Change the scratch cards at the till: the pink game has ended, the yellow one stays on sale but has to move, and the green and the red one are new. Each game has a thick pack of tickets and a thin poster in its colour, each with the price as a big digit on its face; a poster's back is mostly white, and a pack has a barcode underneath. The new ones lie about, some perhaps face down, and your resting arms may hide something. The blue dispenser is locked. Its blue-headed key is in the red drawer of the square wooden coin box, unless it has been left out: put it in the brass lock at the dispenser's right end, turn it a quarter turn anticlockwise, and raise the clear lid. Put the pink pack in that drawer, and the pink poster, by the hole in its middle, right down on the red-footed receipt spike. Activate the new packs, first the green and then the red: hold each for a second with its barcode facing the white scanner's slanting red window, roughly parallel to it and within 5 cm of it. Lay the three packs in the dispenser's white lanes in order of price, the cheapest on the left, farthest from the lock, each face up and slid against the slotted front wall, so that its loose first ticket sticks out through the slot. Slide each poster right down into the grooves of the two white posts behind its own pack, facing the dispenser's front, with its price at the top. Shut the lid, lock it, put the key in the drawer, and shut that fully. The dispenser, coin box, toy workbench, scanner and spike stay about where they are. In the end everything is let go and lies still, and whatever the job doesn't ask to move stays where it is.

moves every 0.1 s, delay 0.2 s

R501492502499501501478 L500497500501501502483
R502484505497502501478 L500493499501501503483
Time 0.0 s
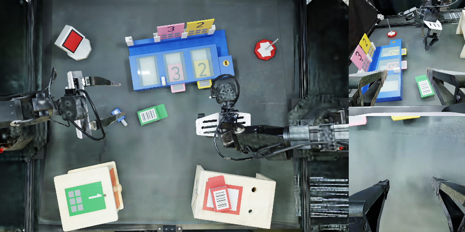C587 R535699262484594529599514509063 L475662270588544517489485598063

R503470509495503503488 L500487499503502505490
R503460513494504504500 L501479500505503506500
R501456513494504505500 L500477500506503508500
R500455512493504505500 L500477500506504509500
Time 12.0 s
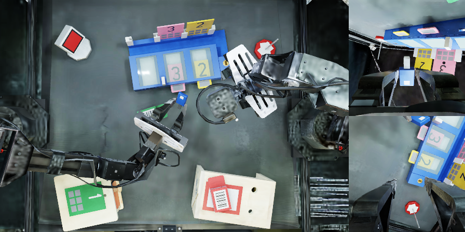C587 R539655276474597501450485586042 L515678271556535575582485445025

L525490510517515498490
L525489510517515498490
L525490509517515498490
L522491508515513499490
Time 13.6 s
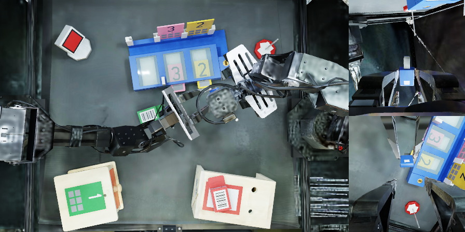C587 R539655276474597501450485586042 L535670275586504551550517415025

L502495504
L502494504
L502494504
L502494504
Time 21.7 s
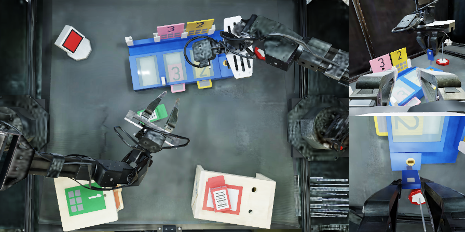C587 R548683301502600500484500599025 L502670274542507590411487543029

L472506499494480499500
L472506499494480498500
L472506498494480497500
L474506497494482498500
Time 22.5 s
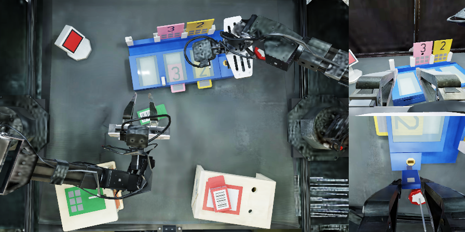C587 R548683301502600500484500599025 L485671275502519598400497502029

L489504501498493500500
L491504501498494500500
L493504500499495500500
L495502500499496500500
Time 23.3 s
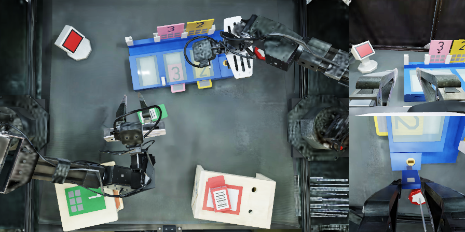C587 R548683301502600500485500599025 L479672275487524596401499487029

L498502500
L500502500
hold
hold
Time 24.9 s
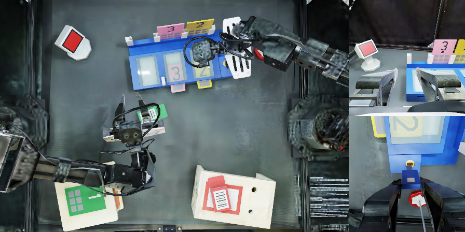C587 R547686302502600501485500599025 L478673275485525596401499485029

R502507503
R503508503
R503507503
R503507503
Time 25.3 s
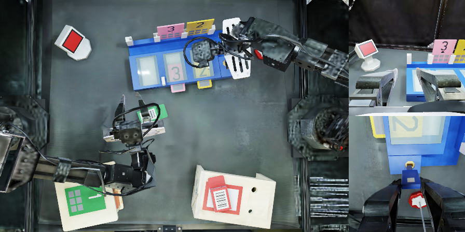C587 R547687302502600501485499599025 L478673275485525596401499485029

R502507503
R503508503
R503507503
R502508503
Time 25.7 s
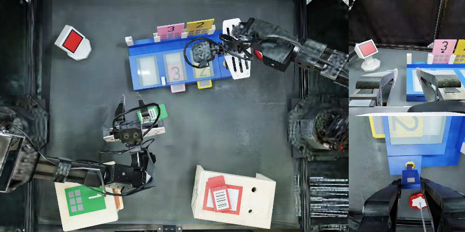C587 R548688302502600501485499599025 L478673275485525596401499485029

R502509503
R501510503
R502511502
R502509502
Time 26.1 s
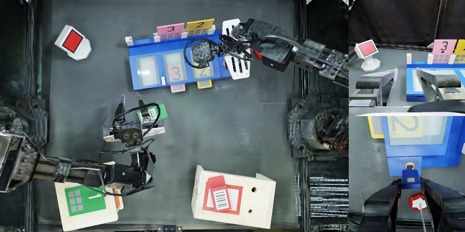C587 R548689302502600501486499599025 L478673275485525596401499485029

R502510502
R500500500500500500490
R500500500
hold
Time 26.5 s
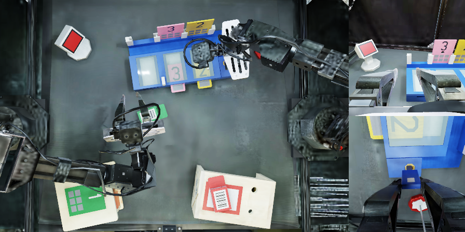C587 R547690302501600501486499599025 L478673275485525596401499485029

hold
R501495500
R501489500
R500490500
R497492502
R496495503
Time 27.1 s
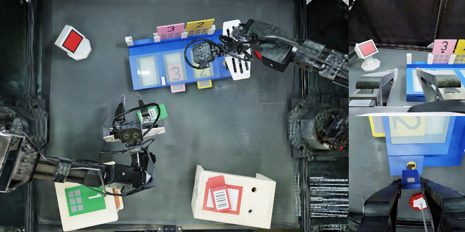C587 R549689301503600500486501599025 L478673275485525596401499485029

R496496503
R496496503
R497497502
R498498502
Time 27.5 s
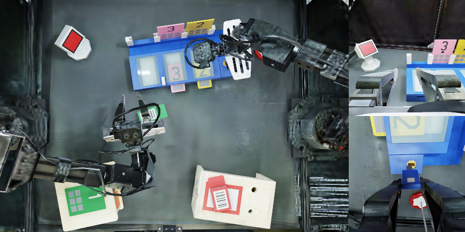C587 R548688302502600500486500599025 L478673275485525596401499485029

hold
hold
hold
hold
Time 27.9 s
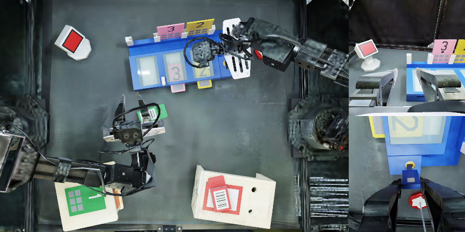C587 R548687302502600501486499599025 L478673275485525596401499485029

hold
R501501501
R502502502500500499490
R503503502
R503504502
R502505502
R502506501
R502506500
R503507500
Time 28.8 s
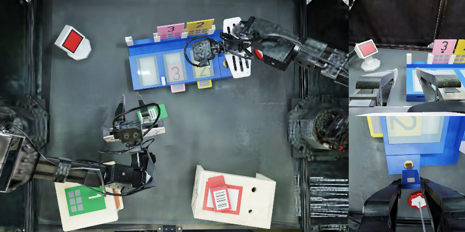C587 R548687303501600501486499599025 L478673275485525596401499485029

R503508500
R504509500
R505510499
R505510498
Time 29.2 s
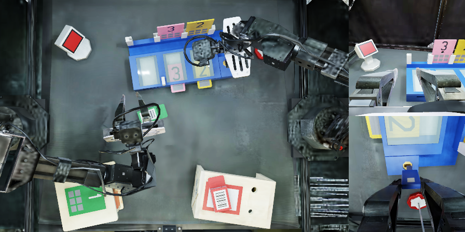C587 R547687303500600502486498599025 L478673275485525596401499485029

R505512498
R505512498
R505513498499500497490
R504514498
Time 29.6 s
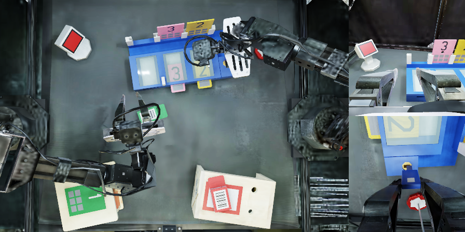C587 R547689303500600502486498599025 L478673275485525596401499485029

R504515498
R504514497
R500500500500500500490
hold
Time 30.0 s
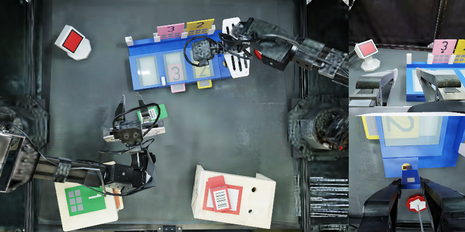C587 R547690304501600502486498599025 L478673275485525596401499485029

hold
hold
R500495500
R500489500
R500490500
R500494500
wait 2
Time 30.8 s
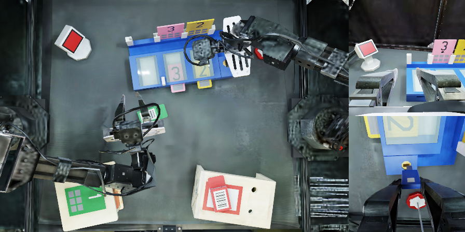C587 R548687304501600502486498599025 L478673275485525596401499485029

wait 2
R500500500
R500501499
R500503498499500499490
R501504497
R501505497
R501506497
R501507496
R502508497
R503509496
R503509496
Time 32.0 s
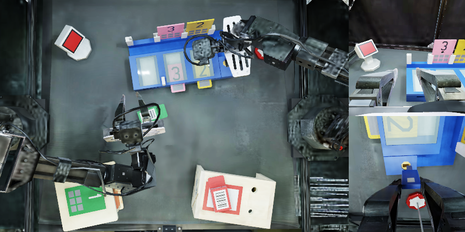C587 R547687304500600502486498599025 L478673275485525596401499485029

R503509496
R504510496498500497490
R504511496498500497490
R504511496
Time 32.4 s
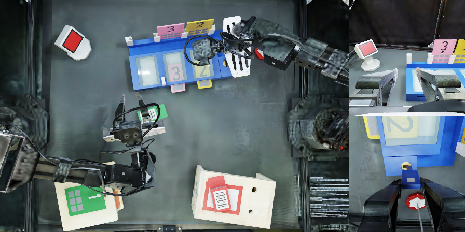C587 R547688304500600502486498599025 L478673275485525596401499485029

R503511497
R503512497
R503514497
R503514496
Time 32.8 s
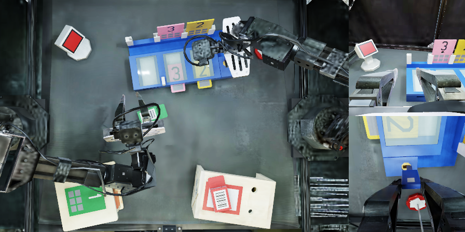C587 R547689304501600502486498599025 L478673275485525596401499485029

R503513496
R503514496
R500500500500500500490
R500500500
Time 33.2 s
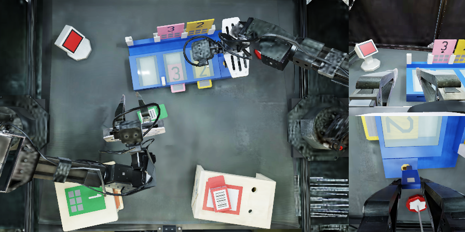C587 R547690304500600502486498599025 L478673275485525596401499485029

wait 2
R501495500
R501489500
R500491500
R499494501
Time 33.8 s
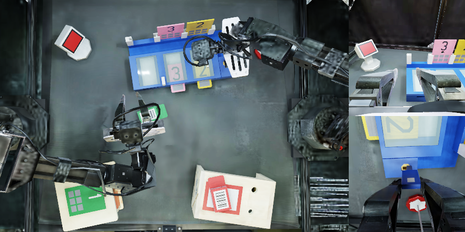C587 R547688304501600502486498599025 L478673275485525596401499485029

R500498501
hold
hold
hold
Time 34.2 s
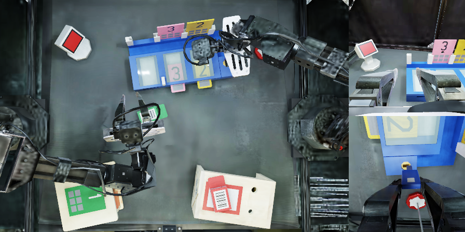C587 R547687304501600502486498599025 L478673275485525596401499485029

R501500500
hold
R502502498
R504503497
R505505496499500499490
R506506495
R506506496
R504507497
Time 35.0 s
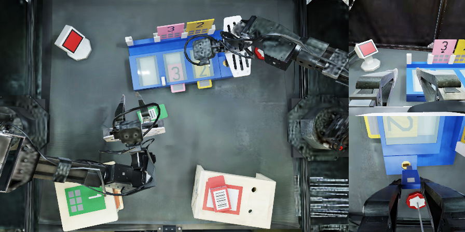C587 R548687303500600502486498599025 L478673275485525596401499485029

R504506498
R504506498
R504507498
R504507498
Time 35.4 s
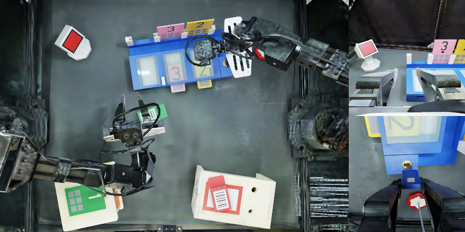C587 R548688303500600502486498599025 L478673275485525596401499485029

R504507498
R504508498
R504508497
R504509497
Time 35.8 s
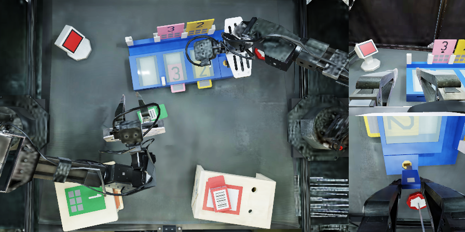C587 R548688303500600502487498599025 L478673275485525596401499485029

R504510497
R502510498
R503512498
R503514497
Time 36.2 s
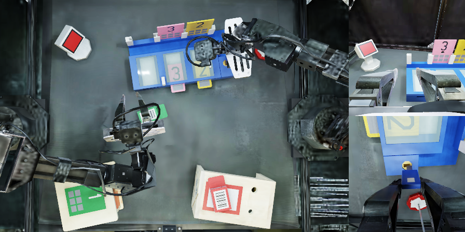C587 R548689303500600503487497599025 L478673275485525596401499485029

R503514497498500497490
R503514497498500497490
R500500500500500500490
hold
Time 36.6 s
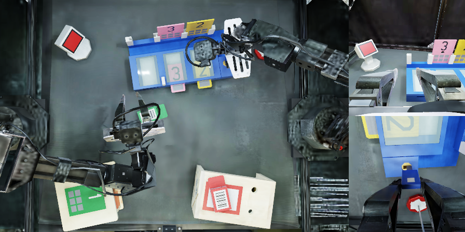C587 R548689303500600503487497599025 L478673275485525596401499485029

R501502499
R500502499
R501496499
R501490499
R500491500
R499495500
R499499500
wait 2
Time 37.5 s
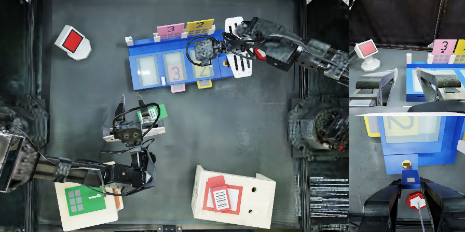C587 R548687303500600503487497599025 L478673275485525596401499485029

hold
R500501500499500499490
R500502499
R500503499498500498490
R500505499498500497490
R500507499498499497490
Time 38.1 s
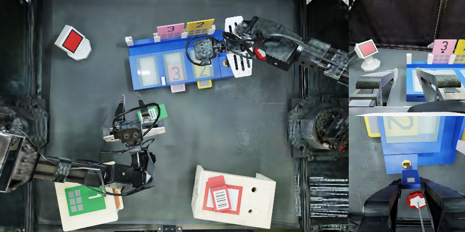C587 R548687303500600502487498599025 L478673275485525596401499485029

R500507499
R501507499
R501507499
R502507499
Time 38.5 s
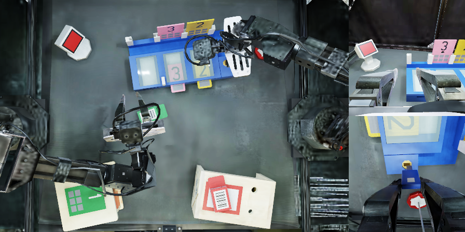C587 R548688303502600501487499599025 L478673275485525596401499485029

R501508499
R502509499
R503509498
R503510498
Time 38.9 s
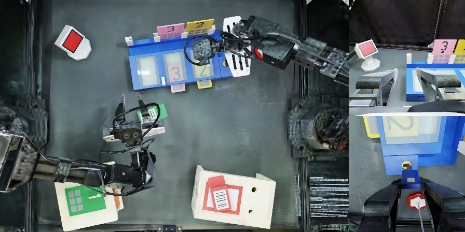C587 R548688304501600502487499599025 L478673275485525596401499485029

R504512497
R503513497
R504514497
R504513497
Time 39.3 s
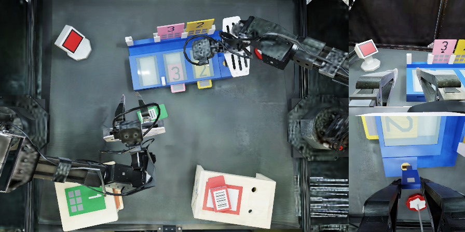C587 R547689304501600502487498599025 L478673275485525596401499485029

R500500500500500500490
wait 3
R501495500
R501489500
R500489500
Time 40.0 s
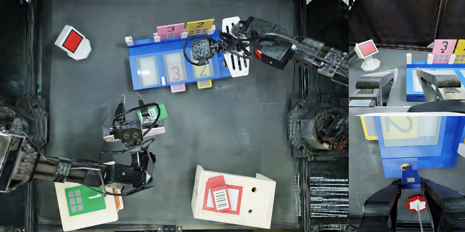C587 R547689304501600502487498599025 L478673275485525596401499485029

R500494500
R500498500
hold
hold
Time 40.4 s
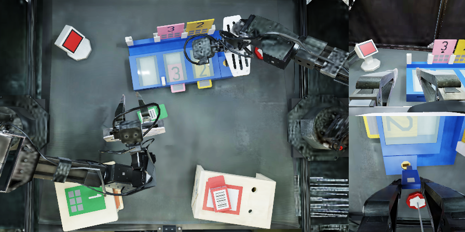C587 R547687304501600502487498599025 L478673275485525596401499485029

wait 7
R501501499
R502502497
R502503496499500499490
R504505494
R504506493
R505507494499499498490
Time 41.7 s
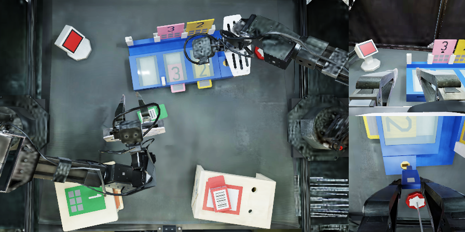C587 R547687304500600502487498599025 L478673275485525596401499485029

R504506495
R503506496
R503507497
R503507497
